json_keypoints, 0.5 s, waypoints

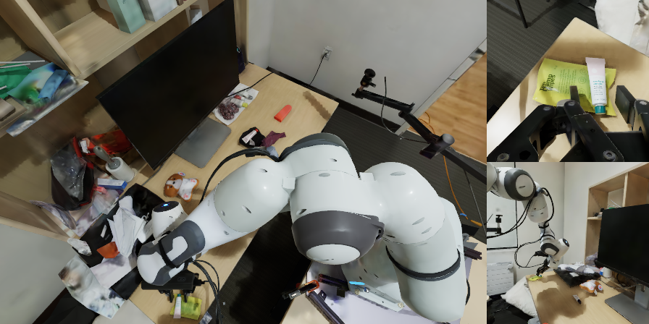R 448 418 44, -37 54 -75, 82 57 0, 42. Camera 291 279 921, 26 -39 -88, -83 -56 0
{"arm": {"points": [493.0, 353.0, 134.1, 422.7, 400.7, 43.9, 473.8, 436.0, 44.0]}}

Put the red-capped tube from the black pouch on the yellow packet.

{"arm": {"points": [483.3, 178.5, 207.8, 422.3, 235.6, 114.9, 486.7, 262.1, 115.0]}}
